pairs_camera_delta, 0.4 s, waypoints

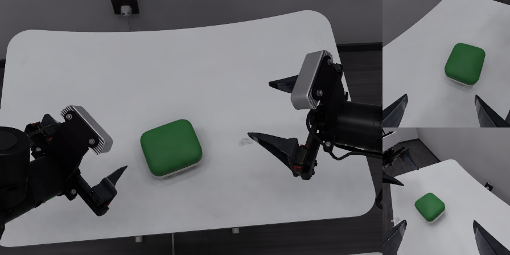R 111 -25 530, -85 -18 50, 41 -83 38, 88. L -141 36 585, 52 -30 80, 69 70 -19, 88. Camera 687, 0 -36 -93

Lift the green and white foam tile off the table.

R: position x=-56 y=-12 z=-9 rotation rx=+0.8 ry=-5.8 rz=-26.9 | L: position x=+73 y=-5 z=+35 rotation rx=-9.7 ry=+0.8 rz=+23.1
